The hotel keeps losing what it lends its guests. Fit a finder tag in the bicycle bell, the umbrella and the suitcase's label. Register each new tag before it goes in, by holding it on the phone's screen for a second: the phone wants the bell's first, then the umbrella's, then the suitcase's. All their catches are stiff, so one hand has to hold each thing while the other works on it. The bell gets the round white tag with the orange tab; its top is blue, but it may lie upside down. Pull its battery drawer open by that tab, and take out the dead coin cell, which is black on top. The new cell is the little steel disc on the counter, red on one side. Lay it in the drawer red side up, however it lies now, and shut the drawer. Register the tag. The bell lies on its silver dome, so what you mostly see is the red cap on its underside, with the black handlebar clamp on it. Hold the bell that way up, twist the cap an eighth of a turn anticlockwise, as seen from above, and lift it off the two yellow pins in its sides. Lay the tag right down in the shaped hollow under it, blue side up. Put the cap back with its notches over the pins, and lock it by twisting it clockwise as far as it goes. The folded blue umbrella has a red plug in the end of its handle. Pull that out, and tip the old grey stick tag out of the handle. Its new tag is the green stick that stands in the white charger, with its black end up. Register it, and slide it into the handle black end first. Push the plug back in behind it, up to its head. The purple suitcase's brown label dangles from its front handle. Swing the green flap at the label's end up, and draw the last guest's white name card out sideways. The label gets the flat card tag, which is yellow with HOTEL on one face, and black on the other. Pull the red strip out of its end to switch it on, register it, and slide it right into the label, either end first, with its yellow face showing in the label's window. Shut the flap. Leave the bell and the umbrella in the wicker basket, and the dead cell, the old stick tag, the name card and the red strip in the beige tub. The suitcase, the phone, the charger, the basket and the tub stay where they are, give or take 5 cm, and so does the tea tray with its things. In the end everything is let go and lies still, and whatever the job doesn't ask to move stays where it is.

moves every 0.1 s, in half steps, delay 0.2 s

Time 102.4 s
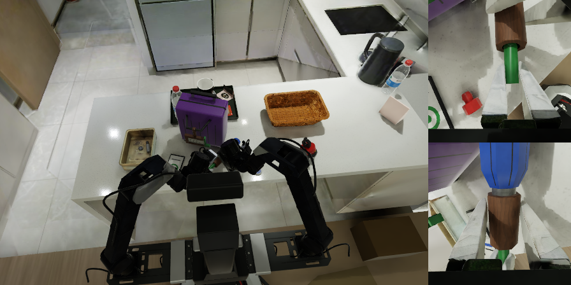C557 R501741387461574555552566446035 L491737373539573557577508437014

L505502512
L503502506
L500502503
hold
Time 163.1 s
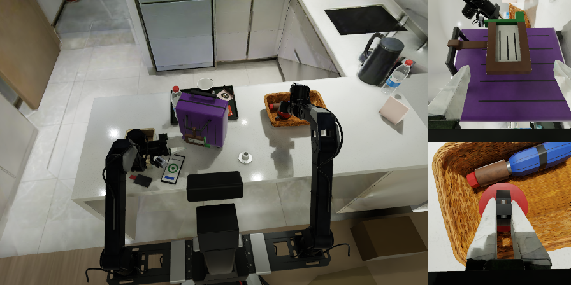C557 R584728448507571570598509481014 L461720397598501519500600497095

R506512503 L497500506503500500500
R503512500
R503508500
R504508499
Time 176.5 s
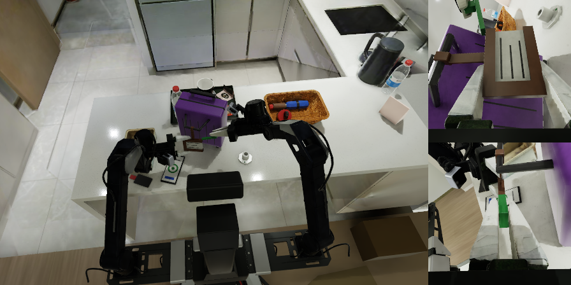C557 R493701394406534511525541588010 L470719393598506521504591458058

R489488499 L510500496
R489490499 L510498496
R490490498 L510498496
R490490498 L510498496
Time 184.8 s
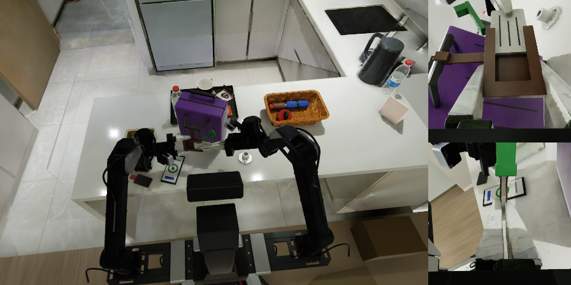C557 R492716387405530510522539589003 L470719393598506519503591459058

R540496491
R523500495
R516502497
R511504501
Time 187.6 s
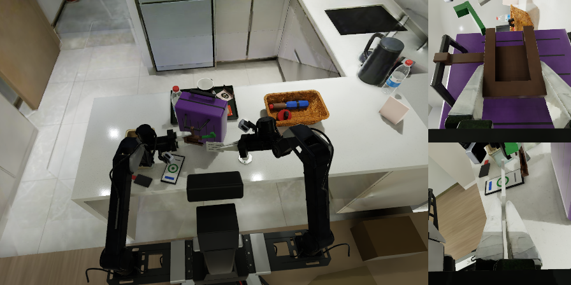C557 R503714384405530510522540589004 L469720401599500517500600499058

L499500501500500500528
L499500501500500500528
L499500501500498500523
L497500503500498500505
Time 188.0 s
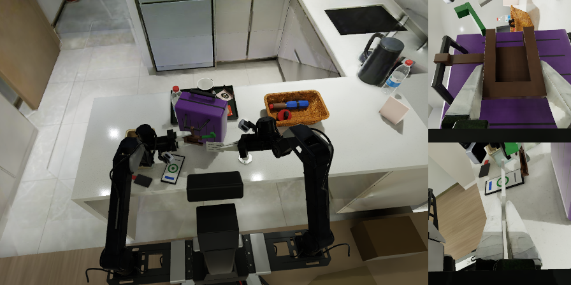C557 R503714384405530510522540589004 L470720401599500516500600500071

L499502501
hold
hold
hold
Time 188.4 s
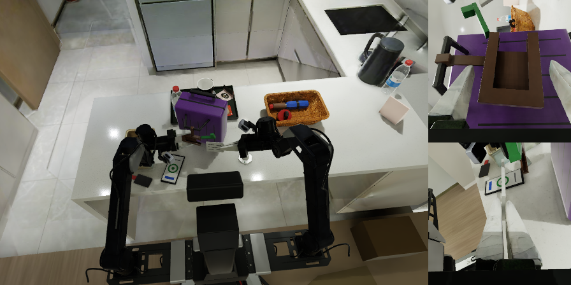C557 R503714384405530510522540589004 L470720401599500516500600500085

hold
R498514486489502499498 L473498494
R494526470480504499498 L444498489
R494542454470506497498 L439504477490498501500
R490552444465506497498 L452506468482496501500
R488566460459508497498 L509518438458498498500
R487572480455510495498 L552534415438498497500
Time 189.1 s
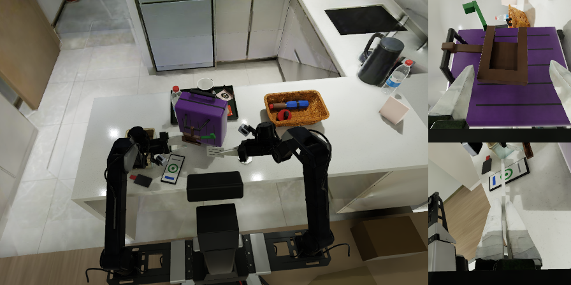C557 R503719379406532510527552581004 L461721398599501517500600496085

R488566508459510494498 L582556412419500500500
R487556525465508497498 L592566422405500502500
R490538531476506497498 L574560460415498504500
R492526526485504498498 L560550489432498505500
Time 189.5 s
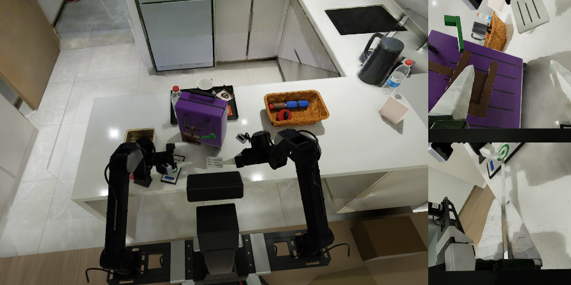C557 R501732377408538506534573559004 L470730384598508517502586449085

R493514519489504499498 L536532510456498505500
R495508515493502501498 L524520511474500504500
R495506510 L512510511486500502500
R497504508496500501498 L508504506493500501500
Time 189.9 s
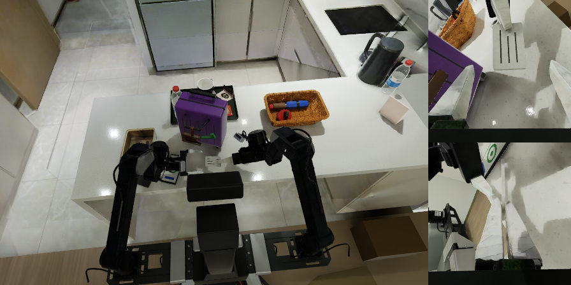C557 R500738381409540505537578550004 L480739382597518513500556417085

R498502504 L504502502
hold
hold
hold
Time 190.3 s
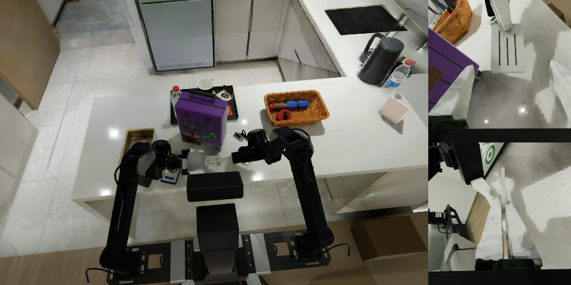C557 R500738382409540504537579549004 L481740383597520512500552415085

hold
hold
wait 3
L517506509501500501481
L533514516504502502481
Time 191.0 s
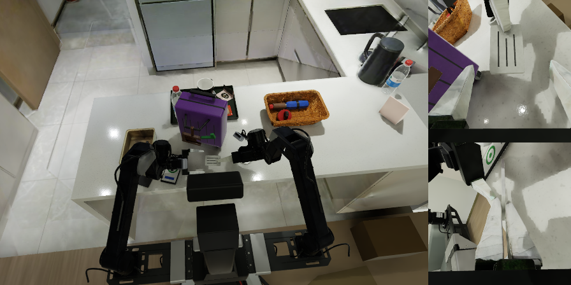C557 R499738382408540504537579548004 L482740382597520512500552414085

L538514512503502500490
L531512504
L518506502
L511502503
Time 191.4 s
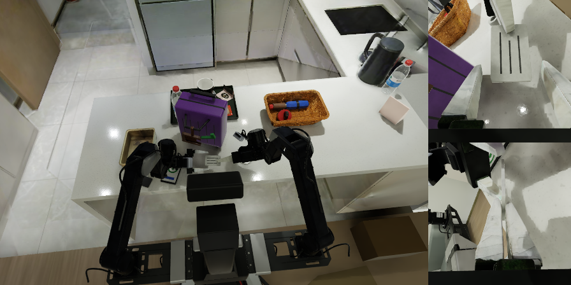C557 R499738382408540504537579548004 L487742385597521512499552415067

L504500502
hold
hold
hold
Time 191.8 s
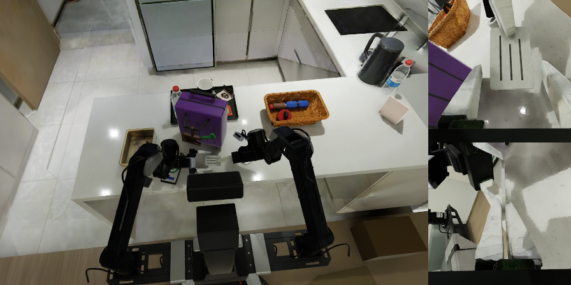C557 R499738382408540504537579548004 L489742385597521512499552415066

L500502500501500501460
L500502500501500501460
L500500500501500499460
L500500500500500500460
L500500500500500500460
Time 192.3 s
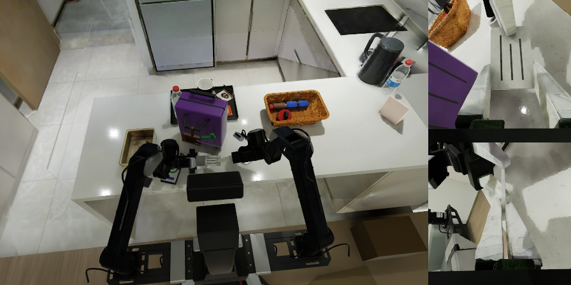C557 R499738382408540504537579548004 L489742385597521512499553415045

L500500500500500500460
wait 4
R500500500500500500540
R500500500500500500540
R500500500500500500540
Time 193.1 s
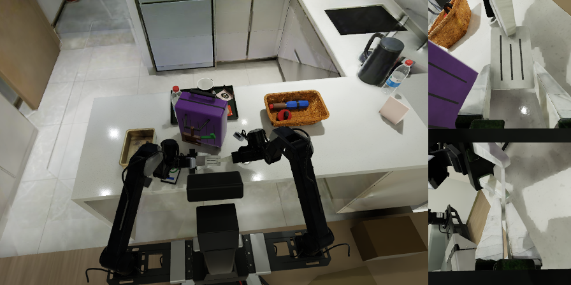C557 R499738382408540504537579548009 L489742385597521512499553415045

R500500500500500500533
R500500500500500500520
R500500500500500500508
hold
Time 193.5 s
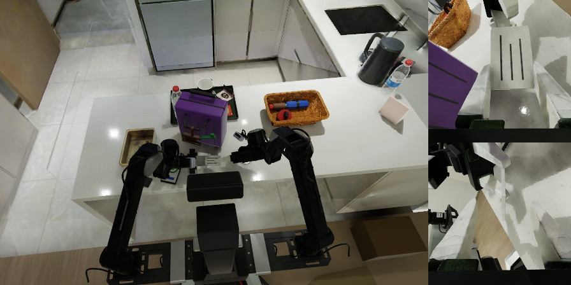C557 R499738382408540504537579548062 L489742385597521512499553415045

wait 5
R520490498 L475490496497494503490
R540480496 L447480492494486503490
R541480501 L409460486483464508490
R533486500 L382446483475444514490
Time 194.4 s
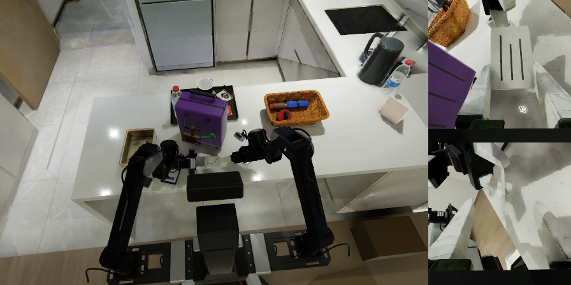C557 R501737382408540503536580548066 L487742384597522513500551414045

R519494497 L366444486471434516490
R513498496 L358454499467430517490
R507500496 L352466515467428517490
R504500496 L353468525468430518490
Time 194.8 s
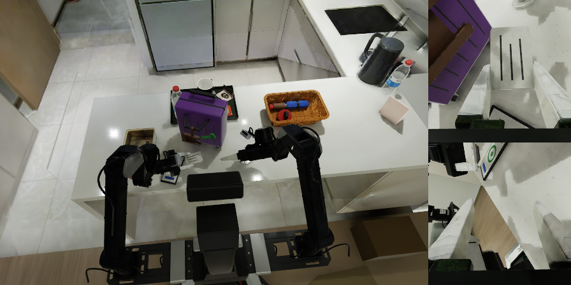C557 R507735382408540504537580548066 L464734383582537544531537412045

R503500497 L355472534469432517490
L358474543471432516490
L361484558472434517490
L366494567472436517490
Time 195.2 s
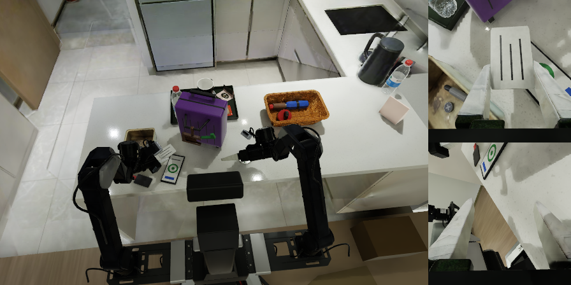C557 R507735382408540504537580548066 L436730388547560565567523430045

L388504569480448513490
L409516566482460510490
L446546541488476505490
L473566521496490501490
